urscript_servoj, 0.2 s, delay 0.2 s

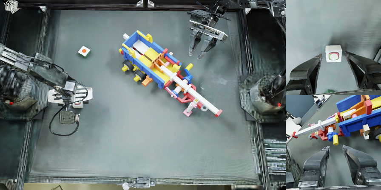R joints -58 15 28 52 90 -113, 130 -187 121, -78 43 -46, 61 68 -40, 29. L joints -9 -11 55 1 45 75, -25 255 25, 0 1 -100, -8 100 1, 52. Camera -362 5 993, 35 0 -93, 1 -100 0
servoj([-1.0175, 0.2585, 0.4828, 0.9038, 1.5757, -1.9679]) # right
rq_move(132) # right
servoj([-0.1621, -0.1992, 0.9553, 0.0131, 0.7931, 1.3038]) # left
rq_move(33) # left

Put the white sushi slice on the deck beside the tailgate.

rq_move(128) # right
servoj([-0.1612, -0.1993, 0.9568, 0.0133, 0.7937, 1.3102]) # left
rq_move(255) # left
